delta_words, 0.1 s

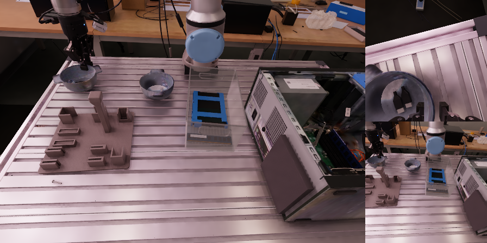R -337 406 656, -1 100 -4, 22 4 98, 27. Camera 466, 4 73 68, 100 -5 0

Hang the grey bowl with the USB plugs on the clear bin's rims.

R right 1 down 7 tipaway 0 close 26
